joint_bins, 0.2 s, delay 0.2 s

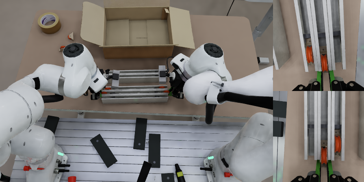R joints 59 -28 -24 -166 6 150 -61, 277 -154 41, -2 29 -96, 100 7 0, 13. L joints -10 -35 -34 -165 -34 136 73, 257 176 44, 0 -11 -99, -100 -6 1, 14. Camera -196 -9 1026, 43 1 -90, 4 -100 0

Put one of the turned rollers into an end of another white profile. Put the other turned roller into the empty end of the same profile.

128 128 127 128 128 128 127 71 126 126 129 125 125 131 130 71
